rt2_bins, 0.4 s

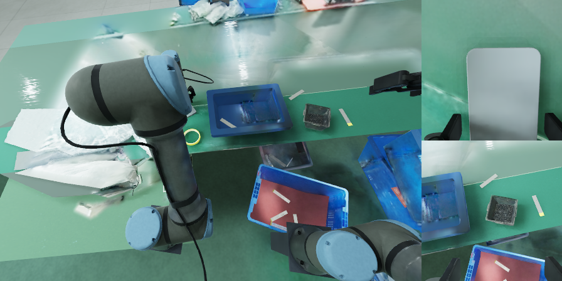R 374 -337 437, 48 1 -88, 2 -100 -1, 88. L 621 318 11, 0 0 -100, 64 -77 0, 86. Camera 23 44 797, 44 11 -89, 12 -99 -7

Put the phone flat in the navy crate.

0 128 128 128 128 128 128 0 128 128 127 128 128 126 128
